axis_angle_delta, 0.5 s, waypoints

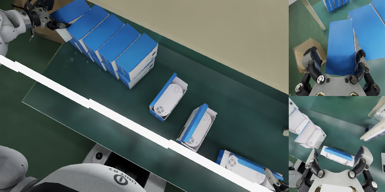R 352 -444 308, 74 34 -58, 39 -92 -4, 120. L 534 558 217, 80 -30 -52, -44 -88 -17, 109. Camera 239 -1 918, 19 10 -98, 46 -89 0

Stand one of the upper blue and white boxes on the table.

left position: 2.1 -1.3 0.1; rotation: -0.40 -0.92 -0.02 0.2; gripper: 7.0
